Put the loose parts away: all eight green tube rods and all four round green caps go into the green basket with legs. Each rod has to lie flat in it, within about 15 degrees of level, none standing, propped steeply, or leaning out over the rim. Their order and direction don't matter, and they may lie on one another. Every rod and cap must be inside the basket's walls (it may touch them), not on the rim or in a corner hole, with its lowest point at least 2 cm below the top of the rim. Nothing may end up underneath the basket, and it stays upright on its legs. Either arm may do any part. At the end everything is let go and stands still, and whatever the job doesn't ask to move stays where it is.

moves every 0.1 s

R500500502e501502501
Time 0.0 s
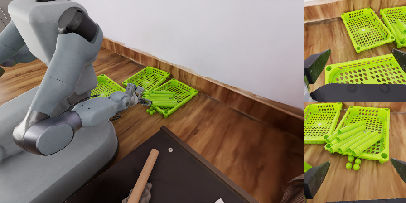C541 R492662440541557571586500450102e422588310 L392624524569556547556500417101e303587407

R502500508502502501500e504506503
R504499518505504503500e509513507
R505498527508504505500e514519512
R506498535510505506500e518524516
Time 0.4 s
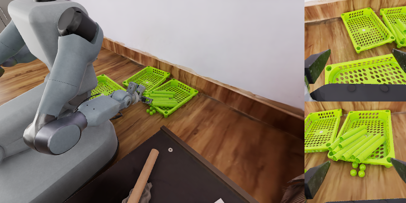C541 R494661448542553573583509445102e426593314 L392624524569556547556500417101e303587407

R508499540510507508500e523528520
R507501546510507510500e527530525
R507501550510507510500e532531529
R506503552509507511500e536530533
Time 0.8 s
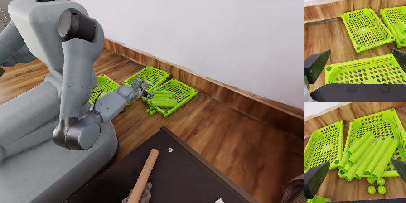C541 R497661466543549576573530439102e437605324 L392624524569556547556500417101e303587407

R504506553507506513500e540529537
R502508554505505513500e543526541
R501510553503505513500e546522544
R500513550500504513500e548517547
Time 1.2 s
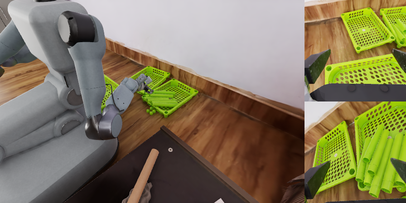C541 R497665487540553575558548435102e454614341 L392624524569556547556500417101e303587407

R501515546497503512500e549511548
R502516540494503511500e550505549
R504517533492503510500e549499548
R507516527490503508500e548493547
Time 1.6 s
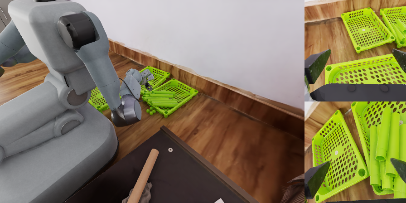C541 R497672502533566567545552427102e474616360 L392624524569556547556500417101e303587407

R510515519488503507500e546488545
R514512513487503506500e543484542
R519510506487504504500e539481538
R522507501487505502500e535479534
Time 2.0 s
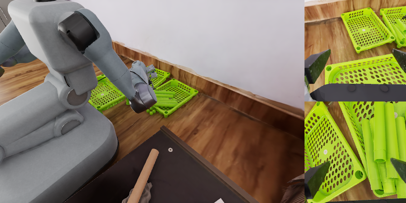C541 R502678506529581552536541416102e491610376 L392624524569556547556500417101e303587407

R522505497487504502500e531478530
R522501495489504501500e527478525
R523499493490504500500e523480520
R518499493492504500500e517483516
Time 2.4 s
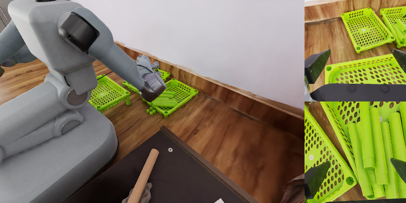C541 R509679503528588537530529409102e501602386 L392624524569556547556500417101e303587407

R515498494494503500500e512487511
R510499496496502499500e507492506
R506499498e503496503
hold
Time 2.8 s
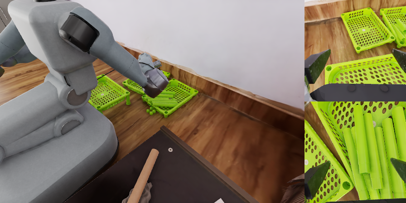C541 R513678502530590532528524407102e503599388 L392624524569556547556500417101e303587407

hold
hold
hold
R506510503501500501460
R511520506503500502460
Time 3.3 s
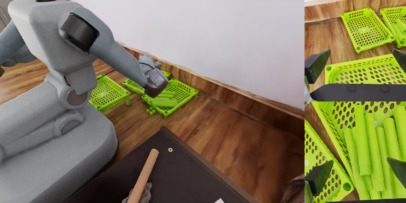C541 R514680504529589534528526408083e503599389 L392624524569556547556500417101e303587407

R515526505502501502460
R515529504502502501466
R515528506502502501478
R515528504502501502489
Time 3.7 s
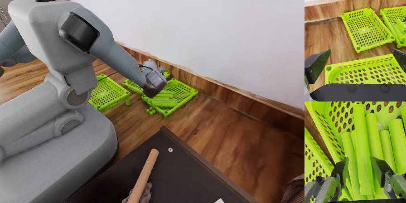C541 R519689506528589537526530408042e501601390 L392624524569556547556500417101e303587407

R512526505
R510525505501501501500
R502520507
R498517505
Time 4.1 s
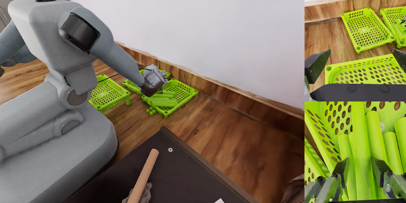C541 R522699509527588538525532409040e499602394 L392624524569556547556500417101e303587407

R495513505
R496510505
R499506502
R500503500
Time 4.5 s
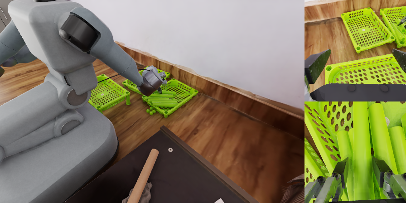C541 R521702511527588539525532409040e497603397 L392624524569556547556500417101e303587407

R500502499500500500461
R500501499500500500461
R500501500500500500472
R499501500500500500472
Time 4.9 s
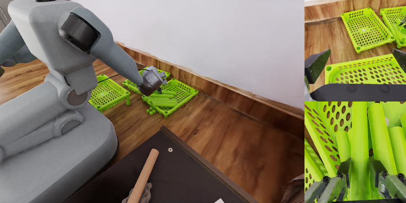C541 R521702511527588538525532409029e497603397 L392624524569556547556500417101e303587407

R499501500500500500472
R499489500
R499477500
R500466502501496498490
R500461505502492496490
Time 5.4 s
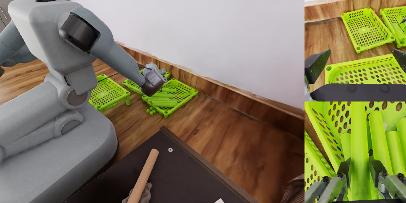C541 R521693510528588539528531409026e500601393 L392624524569556547556500417101e303587407

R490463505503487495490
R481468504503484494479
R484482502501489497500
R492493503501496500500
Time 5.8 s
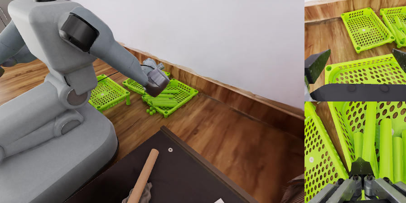C541 R517683511526585545544531416000e504598389 L392624524569556547556500417101e303587407

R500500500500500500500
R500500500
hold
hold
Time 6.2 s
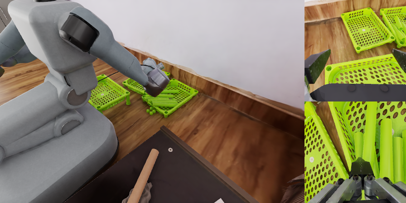C541 R517683511526586545543531415000e504598390 L392624524569556547556500417101e303587407

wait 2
R508510502498502499540
R515520504495505498540
R520527503493507497536
R522528503492507497516
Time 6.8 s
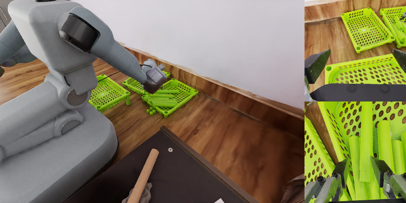C541 R521689513530587539539526412039e502599396 L392624524569556547556500417101e303587407

R521528502493507497505
R520526502494506497500
R512524501496503499500
R506521501
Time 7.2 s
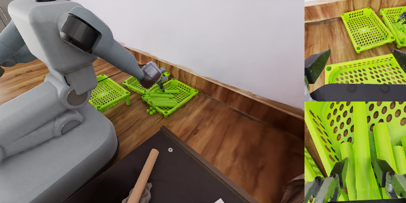C541 R527700515535589530533518407044e496600408 L392624524569556547556500417101e303587407

R502517499
R499514499
R499508499
R499504499
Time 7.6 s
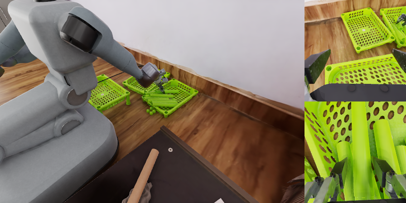C541 R527704515535589529533517407044e494600410 L392624524569556547556500417101e303587407

R499502499500500500460
R499502499500500500460
R499502499500500500468
R498502499500500500472
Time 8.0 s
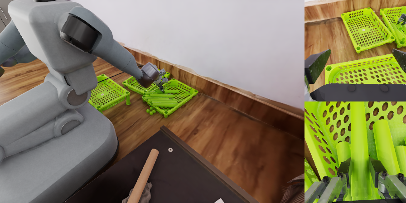C541 R527704515536589529533517407029e494600410 L392624524569556547556500417101e303587407

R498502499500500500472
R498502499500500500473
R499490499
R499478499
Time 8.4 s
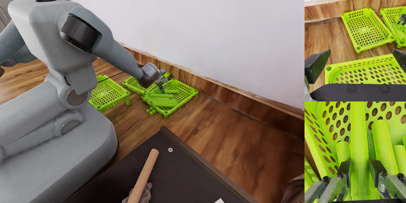C541 R527702514536589528533516407029e495600409 L392624524569556547556500417101e303587407

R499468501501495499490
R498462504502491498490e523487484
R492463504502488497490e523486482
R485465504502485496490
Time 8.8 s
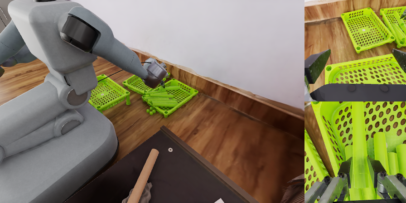C541 R526688515535587534544517412018e503596403 L392624524569556547556500417101e303587407

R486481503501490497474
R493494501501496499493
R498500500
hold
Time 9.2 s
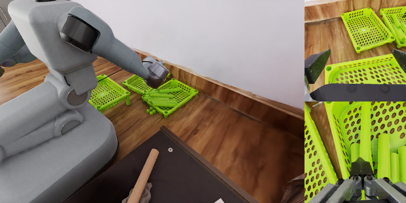C541 R524685516535586537550517415000e505595400 L392624524569556547556500417101e303587407

R500500500
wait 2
R507511501501503501540
R514522503503505502540
R520530502503507502536
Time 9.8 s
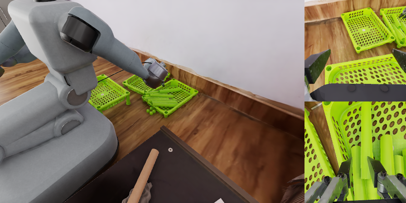C541 R527689518535585539546520414033e503596402 L392624524569556547556500417101e303587407

R522532499503507502517
R519530501503507502505
R518529501502506502500
R511525502500504501500
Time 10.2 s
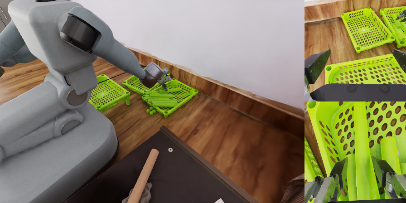C541 R533701519535585540539525411044e498598407 L392624524569556547556500417101e303587407

R507523501
R502517502
R501513501
R501508499
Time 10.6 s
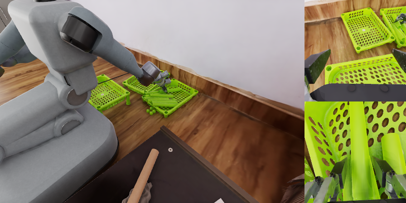C541 R534707520536585538538525411044e494599412 L392624524569556547556500417101e303587407

R501503499
R501500500500500500460
R500500500501499500460
R500500500501499500468
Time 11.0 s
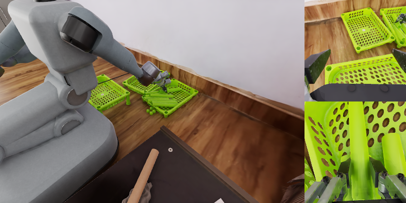C541 R534707521536585539538525411029e494599412 L392624524569556547556500417101e303587407

R500501499500500500472
R499502499499500500472
R499502499500500500472
R499489499
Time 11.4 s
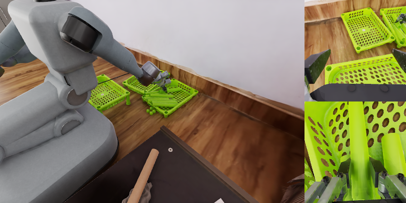C541 R534707521536585539538525411029e494599412 L392624524569556547556500417101e303587407

R500477499
R499467502501496499490
R497463505501492498490
R493462504502489496490
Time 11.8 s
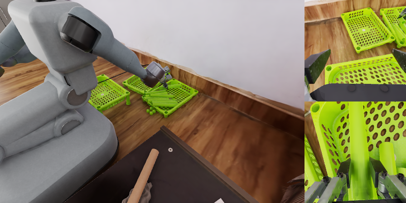C541 R534694520535584541544524413029e501596405 L392624524569556547556500417101e303587407

R487464503502487495490
R488480502501491498490e514490489
R493492503501496500490e507493499
R499499501
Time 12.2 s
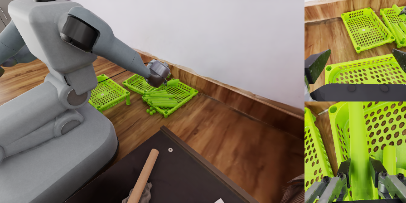C541 R531687520533582546553524419029e506593400 L392624524569556547556500417101e303587407

hold
hold
hold
R488491500500494498490
R477483500501488496490
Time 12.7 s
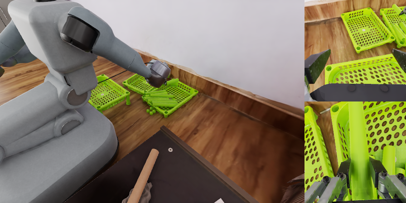C541 R529685520533582548558522422029e507592399 L392624524569556547556500417101e303587407

R467482502501485495490
R463485502501485495490
R462489501501485495490
R463491500501485495490
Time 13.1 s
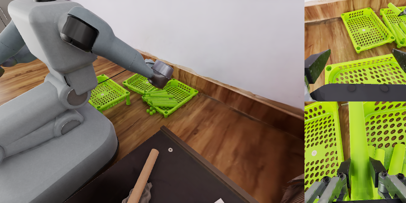C541 R516680520529578555574518436029e510590394 L392624524569556547556500417101e303587407

R462493499501485496490
R461494500501485496490
R462496500501485495490
R462497500501485495490
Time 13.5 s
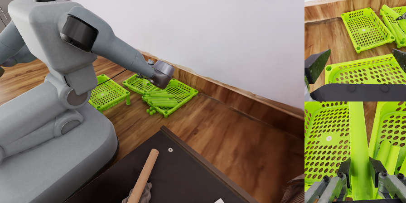C541 R501678521522576562587513453029e511589393 L392624524569556547556500417101e303587407

R463498498501485495490
R463498498501485495490
R462499498501485496490
R462499499501485496490
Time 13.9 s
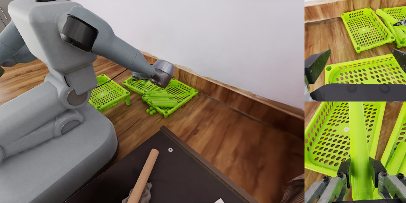C541 R486677520513573567596507473029e512588393 L392624524569556547556500417101e303587407

R464500499501485495490
R463500499501485495490
R461500499500487496490
R461500499500489496490
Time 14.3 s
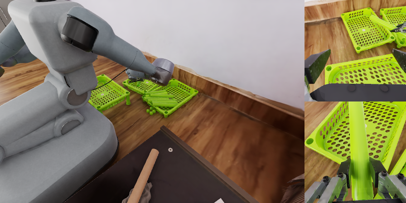C541 R471677520505572570600501492029e512588396 L392624524569556547556500417101e303587407

R462499500501490497490
R463500499501490497490
R463500499501490497490
R462499499500490497490
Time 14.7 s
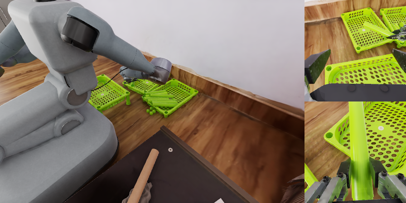C541 R457677519499571571600496506029e510589400 L392624524569556547556500417101e303587407

R463499499500488496490
R464499500501486495490
R464500499501485495490
R463500499501485495490
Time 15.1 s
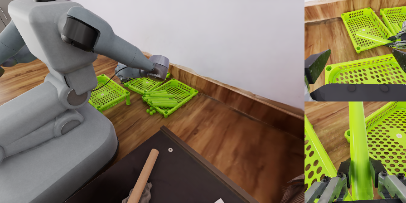C541 R442677519489570571596489525029e508588406 L392624524569556547556500417101e303587407

R464500499501486495490
R464501499501486495490
R464502499501485495490
R466503499501485494490
